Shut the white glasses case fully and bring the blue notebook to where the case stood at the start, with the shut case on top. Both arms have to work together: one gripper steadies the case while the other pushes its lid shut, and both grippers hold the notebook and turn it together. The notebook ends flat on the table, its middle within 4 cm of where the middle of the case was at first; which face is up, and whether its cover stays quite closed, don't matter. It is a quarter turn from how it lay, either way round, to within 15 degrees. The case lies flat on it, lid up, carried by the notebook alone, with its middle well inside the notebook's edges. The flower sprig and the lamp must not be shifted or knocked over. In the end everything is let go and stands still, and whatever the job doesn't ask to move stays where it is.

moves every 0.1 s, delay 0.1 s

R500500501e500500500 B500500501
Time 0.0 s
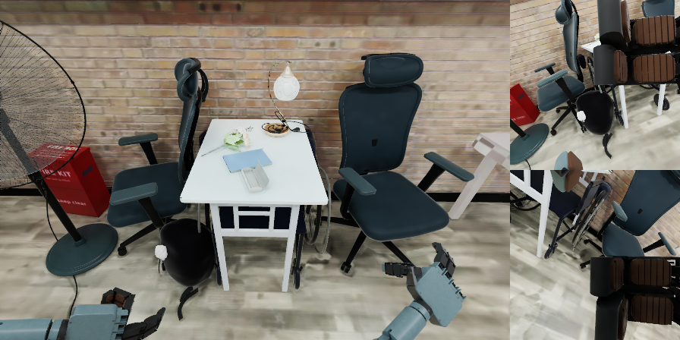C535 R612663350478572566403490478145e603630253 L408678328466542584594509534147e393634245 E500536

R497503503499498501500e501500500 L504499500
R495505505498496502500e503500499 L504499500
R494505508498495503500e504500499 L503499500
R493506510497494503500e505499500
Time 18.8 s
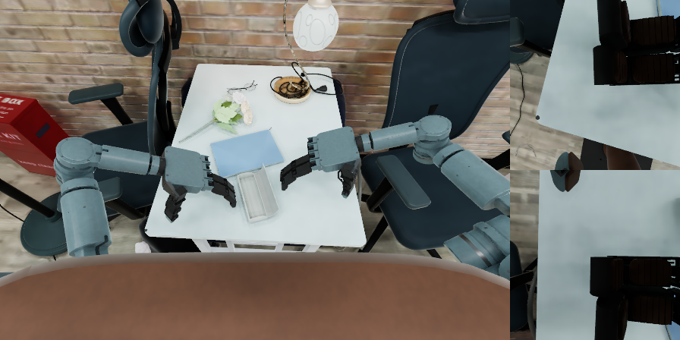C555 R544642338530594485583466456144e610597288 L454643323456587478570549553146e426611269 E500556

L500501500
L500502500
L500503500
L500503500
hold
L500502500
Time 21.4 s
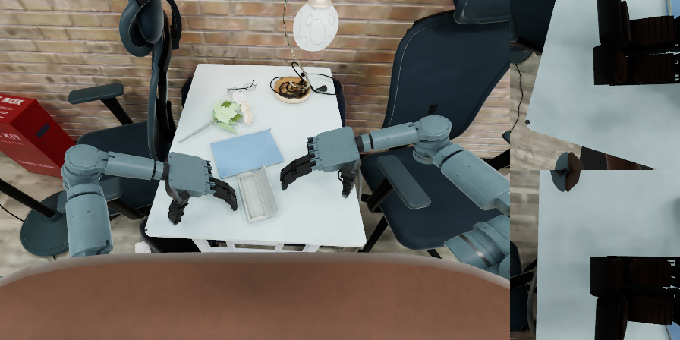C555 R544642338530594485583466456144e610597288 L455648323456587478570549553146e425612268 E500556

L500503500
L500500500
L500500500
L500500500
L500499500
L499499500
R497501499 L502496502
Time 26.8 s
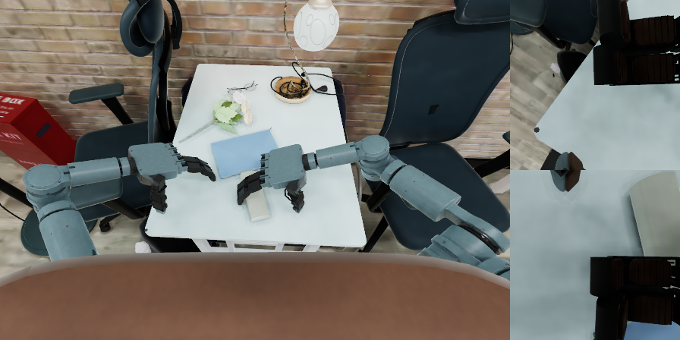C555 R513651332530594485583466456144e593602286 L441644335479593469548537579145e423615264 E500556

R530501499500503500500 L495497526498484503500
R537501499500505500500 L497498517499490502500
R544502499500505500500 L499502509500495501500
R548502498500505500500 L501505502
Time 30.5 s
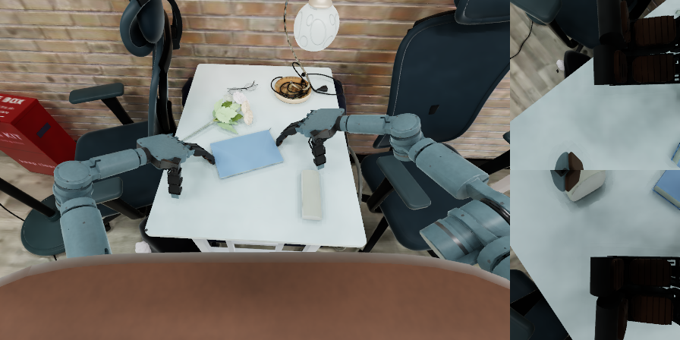C555 R539649371523591465541459419145e598594294 L443650348483591463527541587145e427613264 E500556

hold
Le496501501
Le495502501
hold
hold
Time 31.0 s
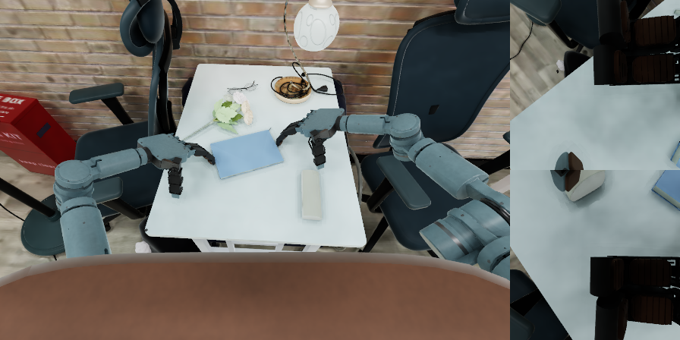C555 R539649371523591465541459419145e598594294 L443650348482591463527541587144e427613264 E500556

hold
R498500492499500501500 L497500503499502500500
R496499484 L494500505499504500500
R498500481500498500500 L492499506500504500500
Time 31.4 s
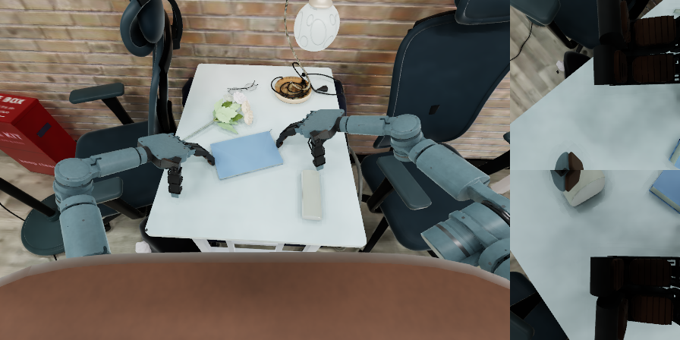C555 R539649369522591464541458419144e600595292 L443650349481591462529542586143e425613266 E500556

R499501480 L490499506499504501500
R498501479 L490499507499505501500
R498501477500498499500 L491498509500505501500
R498500477 L492498509499504501500
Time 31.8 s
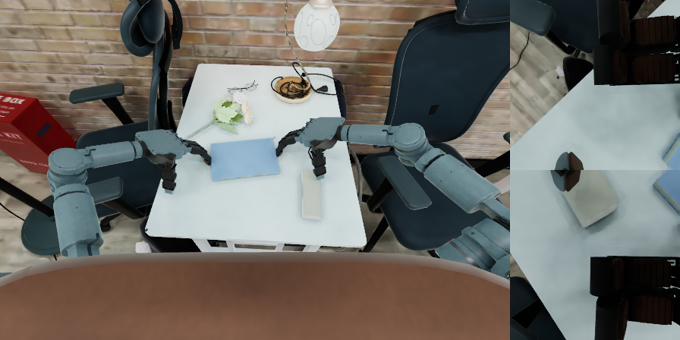C555 R537649360523591465542458420143e606599287 L439649351478590463535543583142e420612272 E500556

R498500478501498500500 L494498509499504500500
R498501479 L496498509500505500500
R498501479 L498499508499505501500
R498500481500499499500 L499499507499503501500
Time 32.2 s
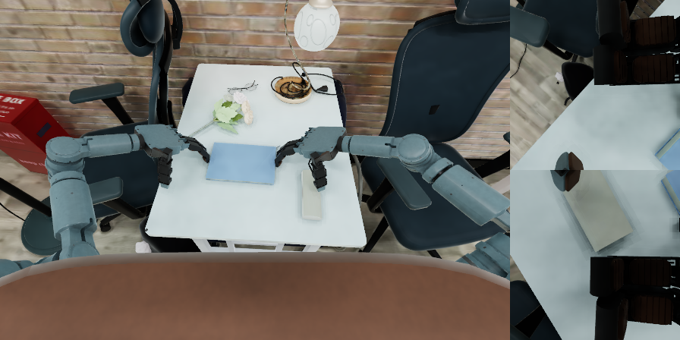C555 R536649351523591466544458420143e612602282 L437649355475590464540544580143e416610278 E500556

R499500484 L499499507500503501500
R500500492 L500499504
R500501498
hold
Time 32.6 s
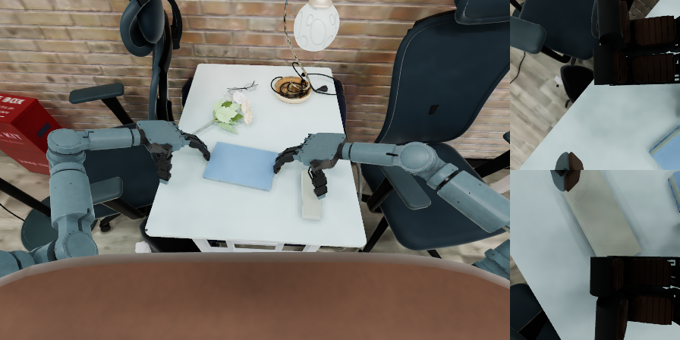C555 R535649345524591466545458421143e615603280 L437648358473590465543544579142e414607281 E500556

hold
R499500492500498500500 L501500503500501500500
R498501484501497500500 L503500506500502500500
R497501480 L505499507499503501500
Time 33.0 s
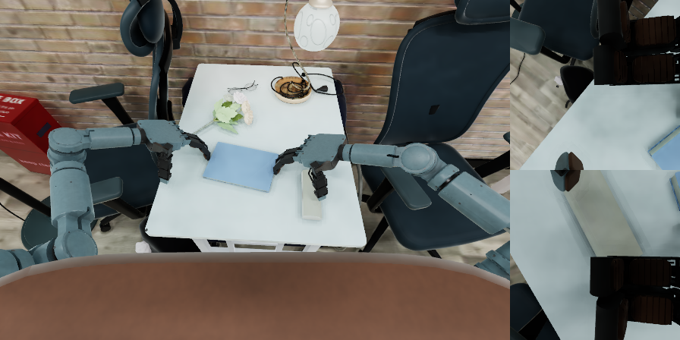C555 R535648343525591467546459421143e616603279 L437648359472590465544544578142e414607283 E500556

R497501478 L506499507499504501500
R497501477500498500500 L508499507500505501500
R497500477 L509499507499505501500
R497500476500498500500 L511498506499505500500
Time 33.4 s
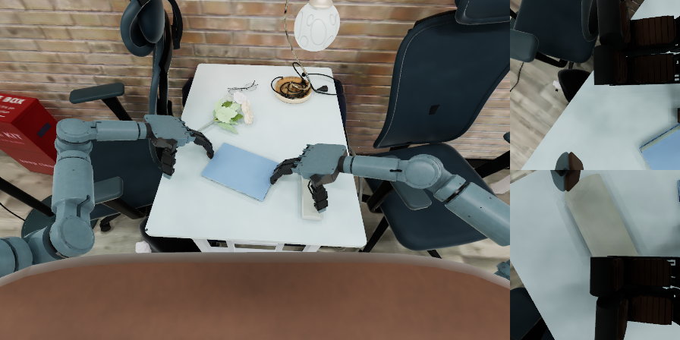C555 R533648334525591468548459422144e620605275 L440648362469589466548545575141e413603287 E500556

R498501475 L512498505500504501500
R499501475 L512499503499504501500
R500501477500498499500 L512498502499504500500
R499501480 L511498501500503500500
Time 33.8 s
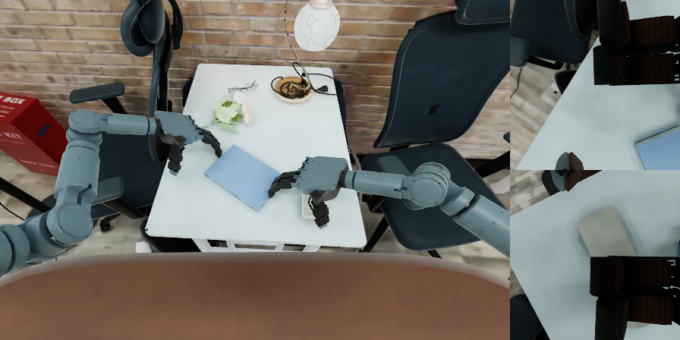C555 R532648323525591468549459423144e623606270 L445648364466588467552547571143e413598291 E500556

R499500481 L511499500500503501500
R499500489 L506500500
R500501498
hold
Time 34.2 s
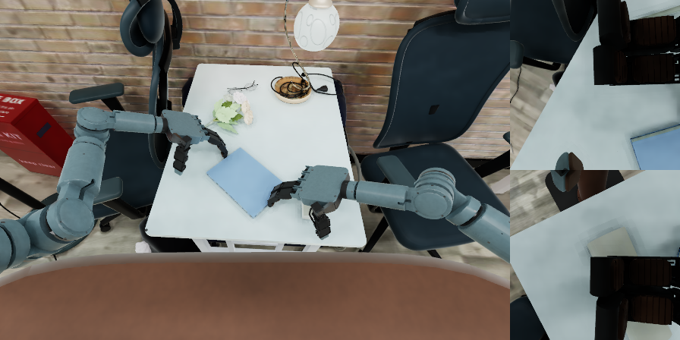C555 R532648317526591468550459424145e624607267 L448647364464588468554547569143e414596292 E500556

hold
hold
R499500492 L505499499500502500500
R499500484 L510499498500504500500
R498500480500499500500 L513499497500504501500
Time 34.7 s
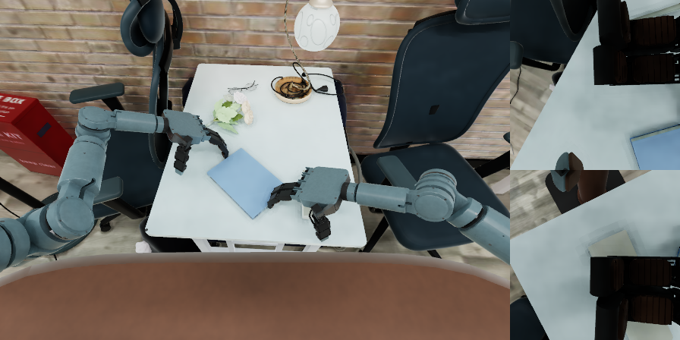C555 R531648315526591468550459424145e624608266 L449647363463588469556547568143e414595293 E500556

R498500479 L515498496499504501500
R497500477500498500500 L516499495499504501500
R497500476 L516499494500504501500
R496500476 L516499492500504500500
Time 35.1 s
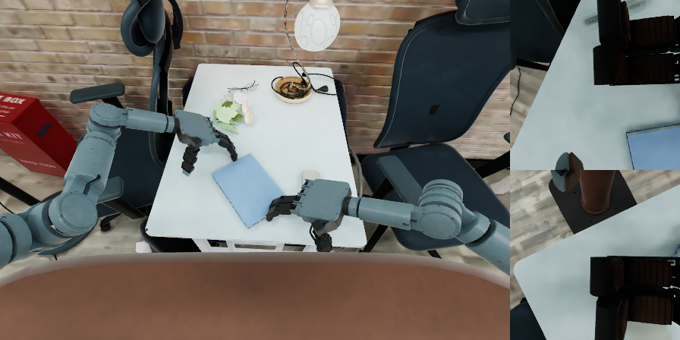C555 R530648305527591469551459425145e625610260 L456647362460587471559549564144e417593294 E500556

R495500477500498500500 L516499491500504501500
R495500479 L514499492500504501500
R496501481 L513499492500504500500
R498500490 L506500496
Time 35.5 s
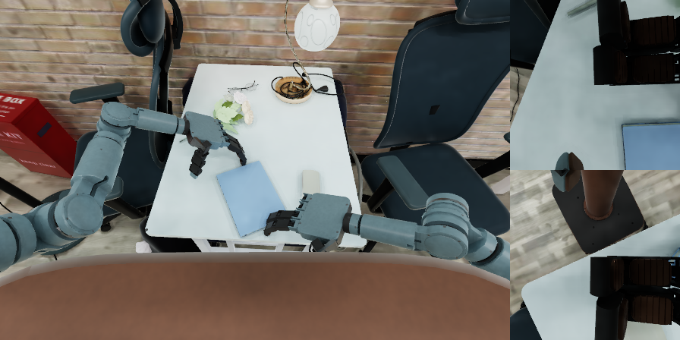C555 R529648296528591469553459425145e624612255 L462646358457586473562549561144e420593293 E500556

R499500498 L501500499
hold
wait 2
R503498494 L498499506
R505497488 L496498513
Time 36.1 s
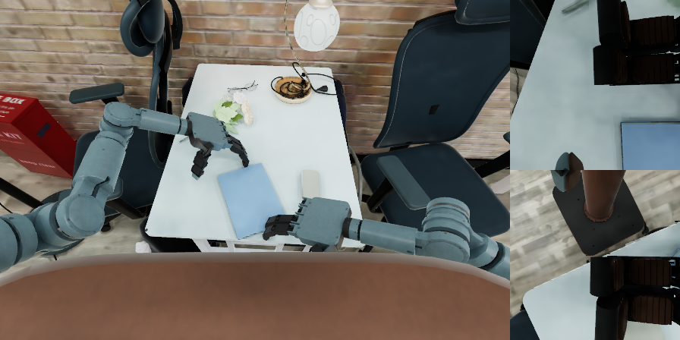C555 R528649294528591469553459426145e624613253 L463646358457586474563549560144e420593293 E500556

R503487490 L492488511
R502477493 L490479506
R503484509503497503460 L483483500
R506495523506494505460 L477488494
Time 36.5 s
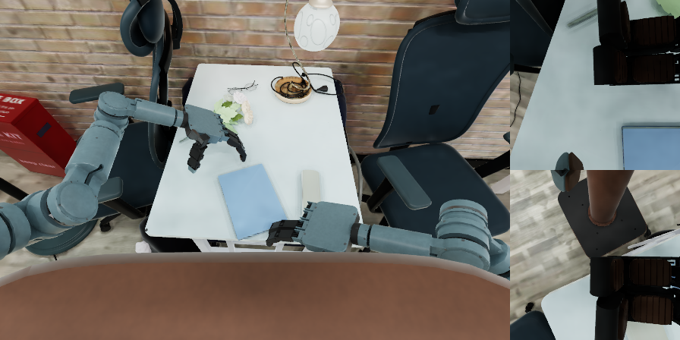C555 R530643290527591469554459426127e626612252 L460641360457586474564550559145e418589296 E500556

R506501523507489506488 L465492483501500499500
R510502536509491506493 L476497487
R516506541507495504500 L474499485500500500500
R511503537506494507500 L480497488
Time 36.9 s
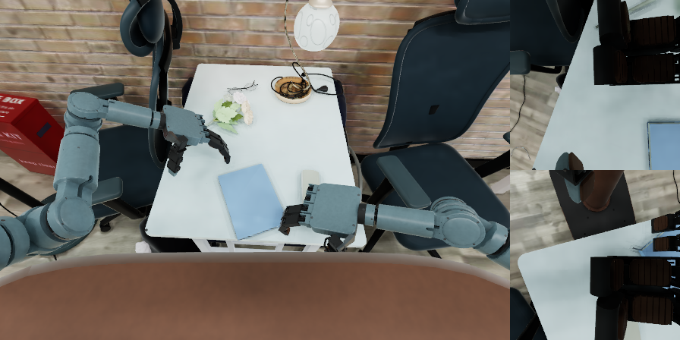C555 R533643304523596487567475430094e633606257 L448637355458587474564549559145e414596292 E500556

R504499523503496507500e482518488 L493501498
R506500533506493508500e473518500 L477497484501501498500
R506501536509491508500 L477497484
R508500550510489512500 L470499480
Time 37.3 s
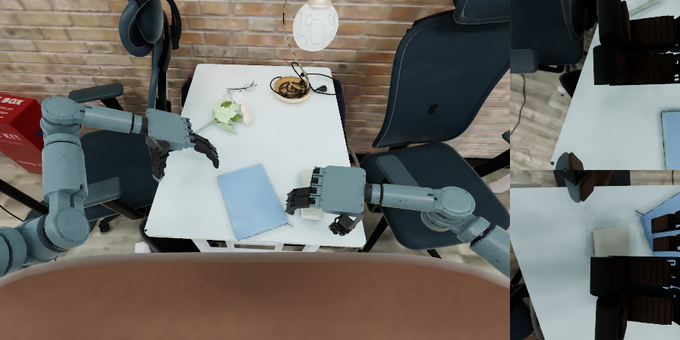C555 R538644319515599501577489437094e626611258 L440636349459588475566547559145e410601289 E500556

R510501554513487511500 L458496470500500498500
R508500544508492509500 L455498469501500498500
R503504522504495505500 L468500478
R499508505 L480500487500500499500
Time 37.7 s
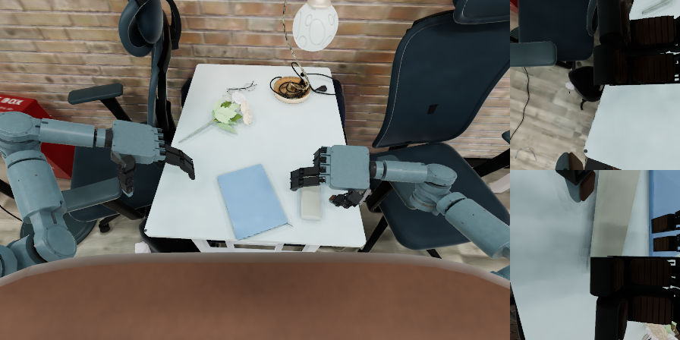C555 R541645338500598519586510450094e615610271 L425635338461589476567545559145e403607284 E500556

R499505500 L491499494
L497500499
hold
hold
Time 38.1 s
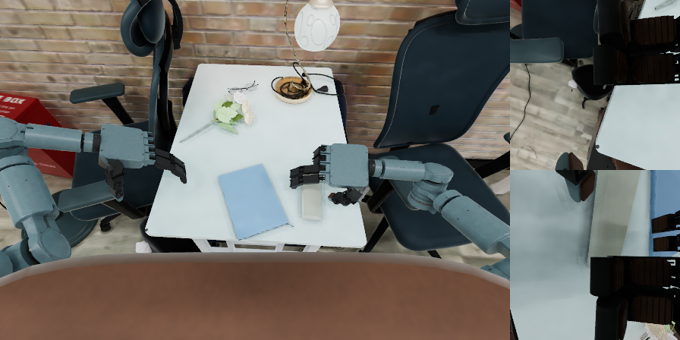C555 R541646339499598519586510450094e614609273 L421634335462589476568544558145e400608283 E500556

R501507500501501500493
R501515500501501500493
R500515500500501500489
R499513500500501500490
R499510499
